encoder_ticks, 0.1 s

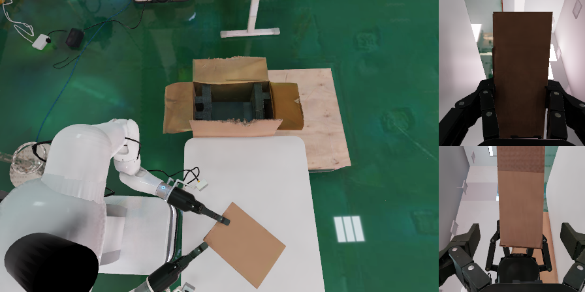R joints -4 -70 -24 65 -9 -61 7, 283 -2 178, 78 62 0, 0 0 -100, 95. L joints -19 61 87 -67 -66 79 38, 346 72 178, 92 -39 0, 0 0 100, 46. Camera 320 61 1122, -1 31 -95, 100 4 0
2007,1248,1778,2785,1941,1358,2127,95,1837,2742,3035,1290,1295,2950,2477,46

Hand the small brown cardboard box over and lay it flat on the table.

2035,1231,1767,2804,1932,1410,2133,90,1837,2742,3035,1290,1295,2949,2477,3
